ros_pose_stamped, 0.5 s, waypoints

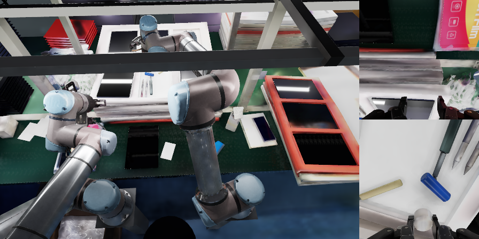R 714 126 194, 26 11 -96, -34 94 2, 29. L 394 346 255, 61 0 -79, 0 100 0, 50. Camera -189 2 972, 56 -3 -83, -5 -100 1
right_pose: {position: {x: 0.7141, y: 0.1258, z: 0.1943}, orientation: {x: -0.168, y: 0.975, z: 0.034, w: 0.139}}
right_gripper: {position: 0.0290}
left_pose: {position: {x: 0.3942, y: 0.3464, z: 0.2554}, orientation: {x: -0.002, y: 0.946, z: 0.001, w: 0.325}}
left_gripper: {position: 0.0496}

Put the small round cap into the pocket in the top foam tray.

right_pose: {position: {x: 0.7177, y: 0.1266, z: 0.1838}, orientation: {x: -0.168, y: 0.975, z: 0.034, w: 0.139}}
right_gripper: {position: 0.0001}
left_pose: {position: {x: 0.3935, y: 0.3469, z: 0.2562}, orientation: {x: -0.002, y: 0.946, z: 0.002, w: 0.324}}
left_gripper: {position: 0.0502}
